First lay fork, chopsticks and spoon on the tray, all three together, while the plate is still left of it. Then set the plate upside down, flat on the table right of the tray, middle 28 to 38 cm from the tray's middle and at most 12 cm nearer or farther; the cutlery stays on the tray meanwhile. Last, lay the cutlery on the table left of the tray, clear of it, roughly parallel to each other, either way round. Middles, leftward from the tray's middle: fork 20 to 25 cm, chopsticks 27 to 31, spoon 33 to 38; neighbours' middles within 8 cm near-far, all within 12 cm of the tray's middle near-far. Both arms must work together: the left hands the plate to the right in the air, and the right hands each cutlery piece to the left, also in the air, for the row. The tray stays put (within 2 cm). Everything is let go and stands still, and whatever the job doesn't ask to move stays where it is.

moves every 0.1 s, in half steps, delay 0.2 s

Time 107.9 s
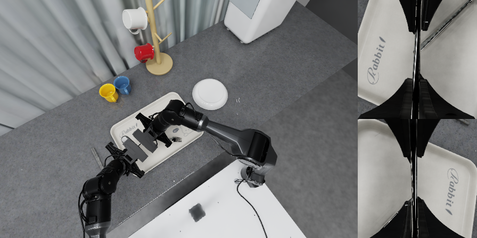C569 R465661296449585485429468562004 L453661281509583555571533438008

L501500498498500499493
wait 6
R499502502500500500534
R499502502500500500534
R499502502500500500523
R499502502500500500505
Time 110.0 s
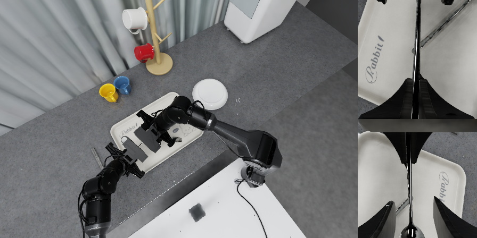C569 R469650294445582486432466565037 L452661279508583554575531442008

R525536521488532490500 L430514458499454490493
R522540521488534490500 L430516458501454491493
R522542521488534490500 L430516458501454491493
R522542521489534491500 L431518459500456493493
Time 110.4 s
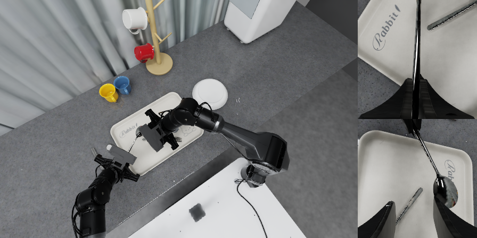C569 R474654295447584488442474577037 L443663273500584555590524463008

R520542520489532491500 L430518461502456494493
R519544522488532493500 L430520461503456492493
R519546522488532493500 L430520458503454492493
R519546522489534491500 L430520458503454492493
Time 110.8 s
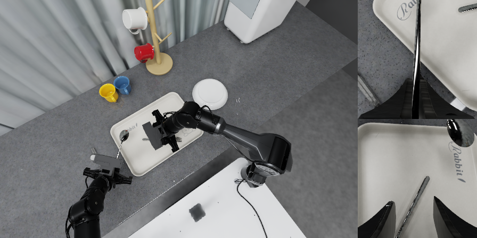C569 R477659295448585491455482588037 L433666267492583555598518488008

R518546521489534491500 L431522459503456492493
R518548521489534491500 L431522459504456493493
R517550518491532492500 L431524459504456493493
R517550518491532492500 L430526458502456494493
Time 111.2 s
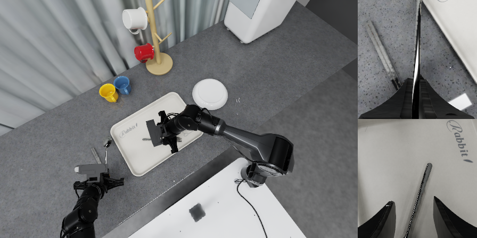C569 R479665296450586493471491595037 L424669260484583553598510514008

R517550518491532492500 L430528458502456494493
R515550517491530492500 L432530457503456492493
R514550516491530492500 L438536460501460491493
R512546515494526491500 L446540466500466493493
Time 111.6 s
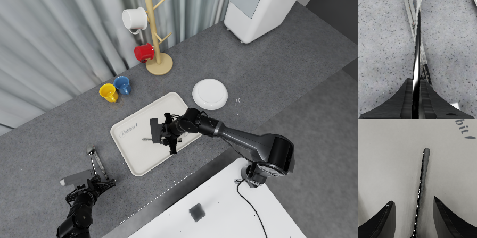C569 R481671297452587495486498599037 L415672255477583550593504536008

R510544514495522492500 L455540474497472493493
R510546511500512493500 L469544482493484496493
R506548509502506494500 L481542488489492498493
R506546509502502494500 L486540491488498500493
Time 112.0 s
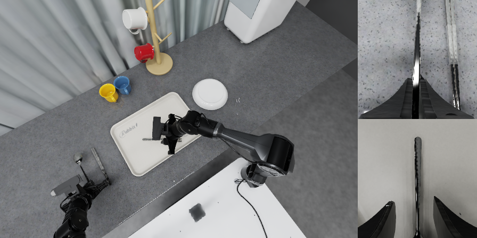C569 R482676298453588498502504600037 L408676251472584547583497555008

R506542509503500495500 L490536494488500500493
R506538506503498495500 L492532495490502501493
R504538505503498495500 L493530493490502501493
R505536503503498495500 L493530493490502501493
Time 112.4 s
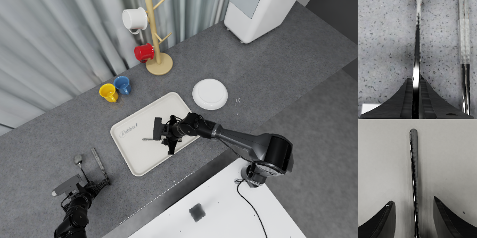C569 R483680298453588499504503600037 L408680251474586543582497557008

R505536503503498495500 L493530493490504501493
R507530504503496495500 L493526493490504501493
R505524503503496495500 L493520493492504502493
R505520503502496494500 L494516494493504503493
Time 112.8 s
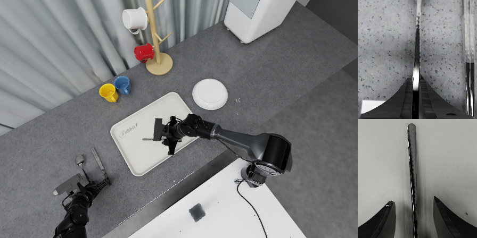C569 R483683298453588499504503600037 L408682251475587542582496557008

R506518502502498494500 L494514494493504503493
R506518502503498495500 L494514494493502503493
R506516502 L494514494493502503493
R505516503 L494512494496502502493
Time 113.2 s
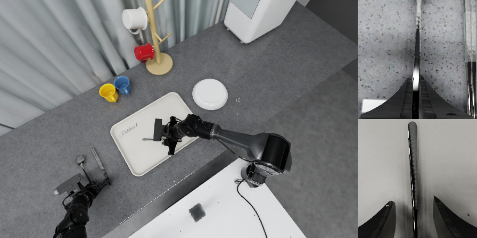C569 R483684298453588499504503600037 L407682250475588541582497557008

R505512503 L495508497
R503506502 L497506498
R503502502 L499504497
hold
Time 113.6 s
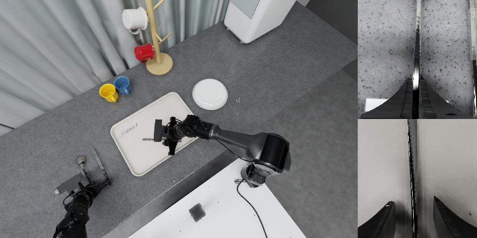C569 R483685299455589499503502600037 L407683250474588540583499556008

L501502498
L501502498
L501502498
hold
hold
L501502498
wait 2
R500500500500500500463 L501502498498500499532
R498500499500500500463 L501502498498500499532
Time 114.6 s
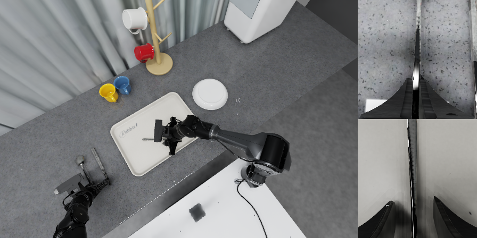C569 R483686299455589500503502600037 L406683250474588540583499556008

R500500500500500500478 L503502499498500499523
R500500500500500500495 L504502500498502499505
R500500500500500500495 L503502499
R500500500500500500495
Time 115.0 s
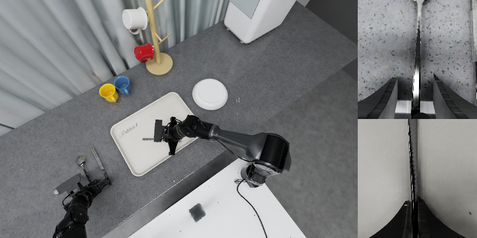C569 R483686299455589500503502600005 L406683250474588540583499556039

hold
R500474500 L504476500
R500450500 L504450498
R497440498503488502495 L516430508502514508500
R493440496507478504495 L524414518508526517500
R490450494510470504495 L537418528508538521500
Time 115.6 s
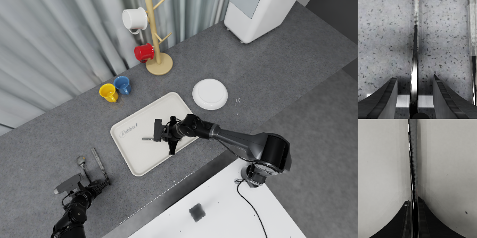C569 R483681299455589500501501600005 L408680249477590538584499554039

R485456490511466505495 L547426534508544521500
R481460488511466505495 L554434539507544519500
R479464489511466505495 L556436538507544519500
R478468486510466504495 L556438538508544517500
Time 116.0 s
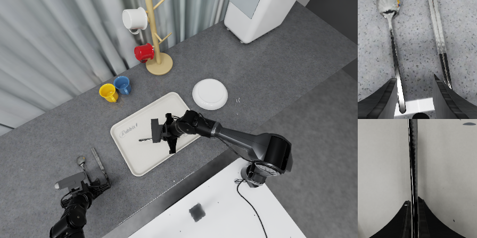C569 R481675299453588498484493598005 L415671252478587544594507533039

R476470485508464505495 L558440539508544517500
R475472484508464505495 L558442539509544515500
R473472483508464505495 L560442540509544515500
R473472483508464505495 L560444540509544515500
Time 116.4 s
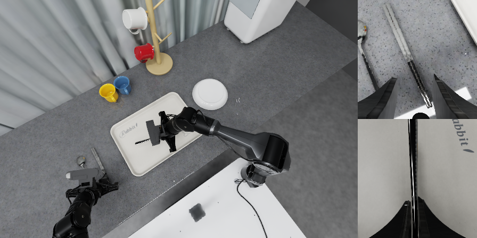C569 R477670299451587496466485593005 L424665257484586548599514508039

R474470481508464505495 L561444539508544514500
R473470478508464505495 L561446539509544513500
R473472478507464507495 L562450540509544513500
R473472478507464507495 L563456542509544513500
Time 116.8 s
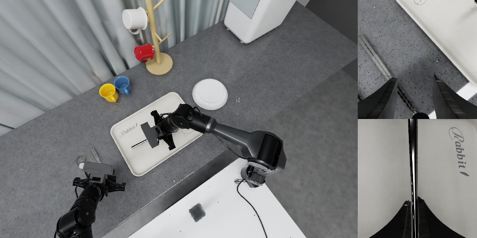C569 R473667299451587493449478583005 L433659262490585552596521483039

R473472478507464507495 L563460542507544511500
R476472478507468507495 L562462544508546510500
R479474477505472508495 L565464543508546510500
R485476479503478507495 L564470548506546509500
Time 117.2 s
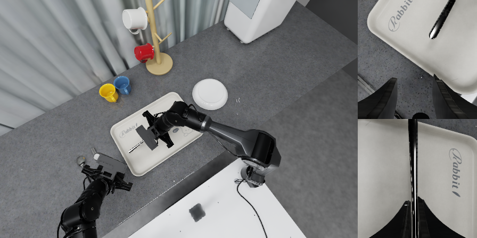C569 R468664299450586490436471571005 L442655267498584554587528459039

R488480481500482504495 L563478550505544508500
R493482481498488503495 L546482536505530503500
R496484483496492502495 L530496531507514500500
R499486483493496503495 L520504529508504498500
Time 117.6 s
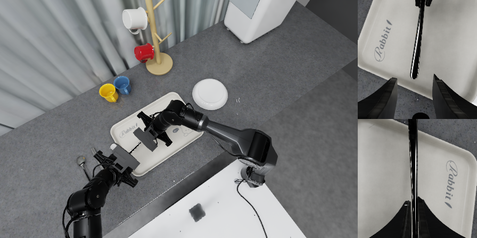C569 R466663298449585488430467563005 L450654274507585552572532438039

R498486485493496503495 L515508533509500496500
R498486485493496503495 L510502525509500496500
R498486485493496503495 L509500523509500496500
R500488488 L510498521509500496500
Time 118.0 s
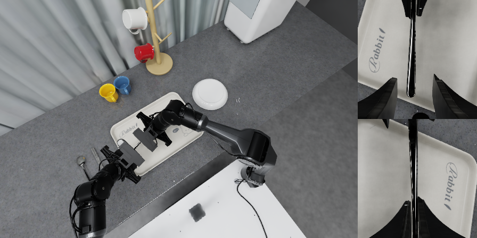C569 R465663298449585487429467563005 L451658277508586551571532437039

R500492493 L512498522510498495500
R500494496 L510496521509498496500
R499496497 L510494521509498496500
L510494521509498496500
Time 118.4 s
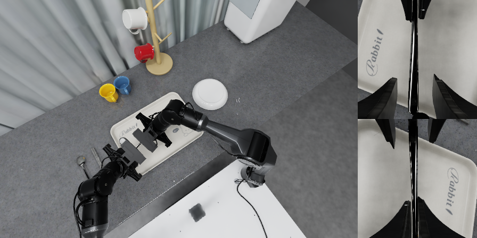C569 R465662296449585485429468563005 L452660278508585551570532436039

L509494520509498496500
L509490515509498496500
L509484513509498496500
L508480510509498496500
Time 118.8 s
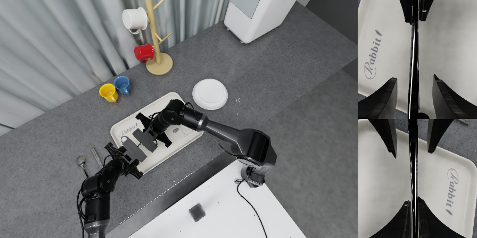C569 R465662296449584485429468563005 L452663280508586551570532436039

L508480510509498496500
L508480510509498496500
L508480510509498496500
L506482509509498496500
L504484505507500497500
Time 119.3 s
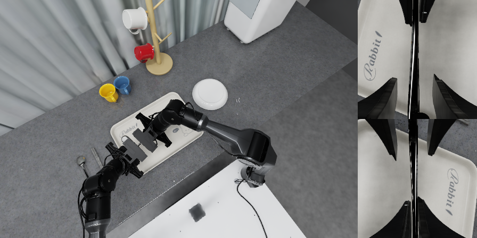C569 R465662296449584485429468563005 L452662281508585552571532437039

L502488501
L501490498
L498492499
L498496499
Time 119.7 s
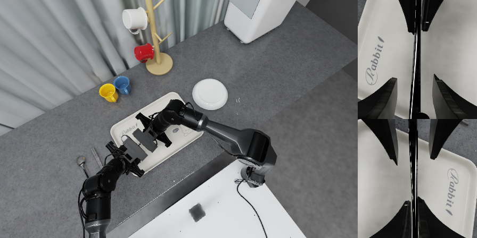C569 R465662296449584485429468563005 L453661281510583554571532438039

hold
hold
L500498500500500500462
L500500500500500500462
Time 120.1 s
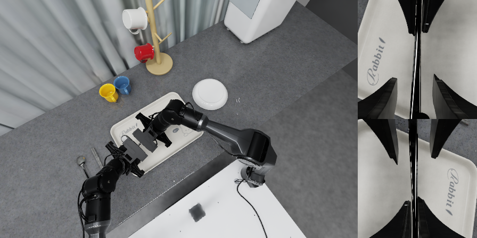C569 R465662296449584485429468563005 L453661281510583555571533438039

L500500500500500500477
L500500500500500500492
L500500500500500500492
L500500500500500500492
